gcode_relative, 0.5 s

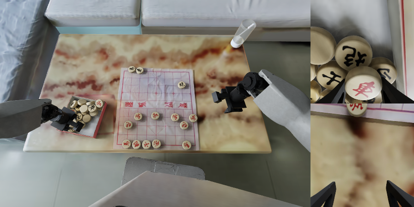R 468 -225 139, -8 13 -99, 97 23 -4, 67. L 295 526 34, 1 0 -100, -96 29 0, 45. Base. Head 8 68. Camera 154 66 822, 37 5 -93, 15 -99 0

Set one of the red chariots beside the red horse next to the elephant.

T1 G91 G1 X0.0 Y0.0 Z0.0 A0.0 B0.0 C0.0 S68.0
T2 G91 G1 X-2.9 Y-0.9 Z7.1 A0.1 B0.7 C-0.1 S40.0
